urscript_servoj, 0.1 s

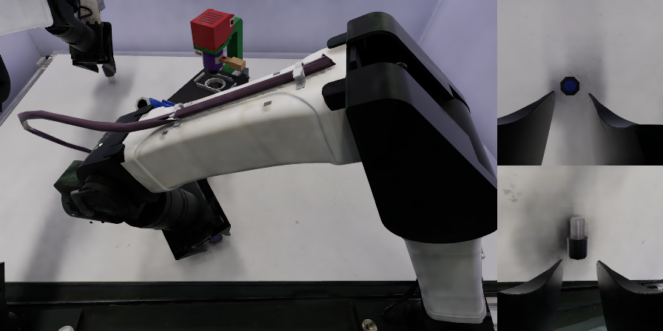R joints 76 121 92 -68 27 50, 138 17 38, 41 -23 -89, 37 -85 39, 45. L joints 2 142 124 -28 3 2, 623 327 60, 70 -2 -72, -1 -100 1, 44. Camera -85 -25 483, 64 -4 -76, -3 -100 3
servoj([1.3185, 2.1148, 1.6033, -1.1898, 0.4658, 0.8775]) # right
rq_move(130) # right
servoj([0.0403, 2.4734, 2.1593, -0.4875, 0.0530, 0.0294]) # left
rq_move(131) # left

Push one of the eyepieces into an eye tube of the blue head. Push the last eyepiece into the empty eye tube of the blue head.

servoj([1.3102, 2.1175, 1.5832, -1.1307, 0.4844, 0.8529]) # right
rq_move(128) # right
servoj([0.0427, 2.5151, 2.2140, -0.4873, 0.0484, 0.0176]) # left
rq_move(128) # left
